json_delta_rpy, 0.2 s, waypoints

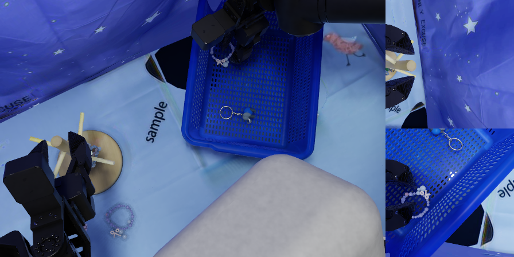R 454 -210 32, -3 17 -98, 98 18 1, 26. L 371 166 267, 78 -10 -62, -13 -99 0, 38. Camera 158 26 1012, 18 -9 -98, -44 -90 0

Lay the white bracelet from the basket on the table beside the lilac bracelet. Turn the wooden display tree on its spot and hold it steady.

{"right": {"position": {"x": -2.7, "y": 0.7, "z": -12.9}, "rotation": {"roll": -0.1, "pitch": 0.3, "yaw": -0.1}}, "left": {"position": {"x": 0.2, "y": 0.0, "z": 0.3}, "grip": 0.37}}
